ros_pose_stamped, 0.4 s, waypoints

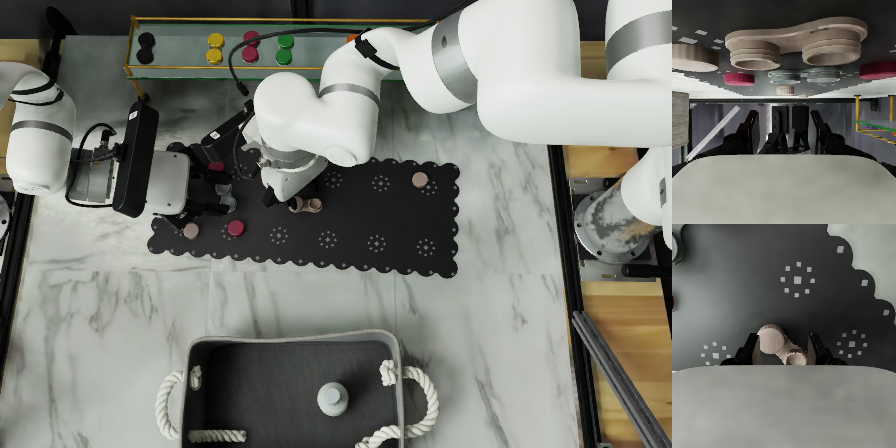R 50 -13 42, -1 0 -100, 69 -73 0, 39. L 41 113 52, -1 -94 -35, 100 -1 0, 45. Camera -340 -81 978, 34 1 -94, 1 -100 -1
right_pose: {position: {x: 0.0504, y: -0.0129, z: 0.0419}, orientation: {x: -0.929, y: -0.369, z: 0.003, w: 0.000}}
right_gripper: {position: 0.0391}
left_pose: {position: {x: 0.0413, y: 0.1126, z: 0.0521}, orientation: {x: 0.585, y: 0.576, z: -0.406, w: 0.402}}
left_gripper: {position: 0.0455}

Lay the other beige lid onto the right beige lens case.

right_pose: {position: {x: 0.0754, y: -0.1176, z: 0.0436}, orientation: {x: -0.995, y: -0.100, z: 0.000, w: -0.001}}
right_gripper: {position: 0.0401}
left_pose: {position: {x: 0.0403, y: 0.0996, z: 0.0498}, orientation: {x: 0.585, y: 0.576, z: -0.406, w: 0.402}}
left_gripper: {position: 0.0457}
